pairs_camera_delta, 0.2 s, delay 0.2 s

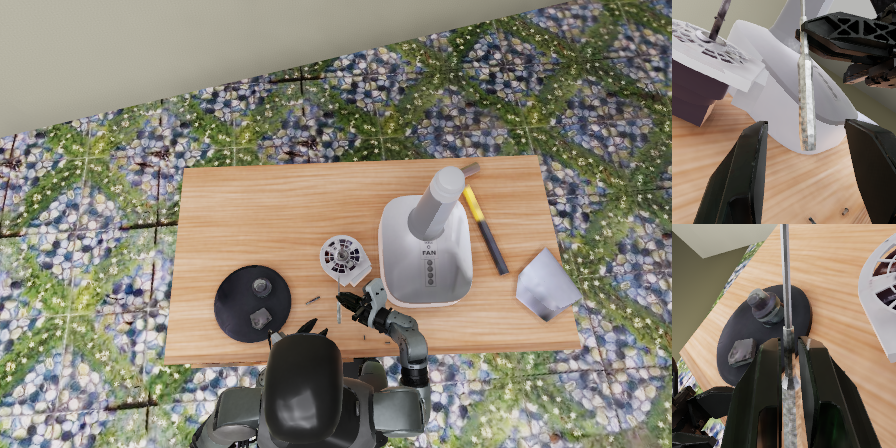R 14 179 1000, -81 -35 47, 58 -35 74, 7. L -41 256 1013, 68 -72 15, 59 42 -68, 39. Camera 1169, -1 -34 -94

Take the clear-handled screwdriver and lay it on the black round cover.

R: position x=-7 y=+1 z=-5 rotation rx=+0.6 ry=-1.2 rz=-0.4 grip=-7 | L: position x=+0 y=+0 z=+0 grip=-1
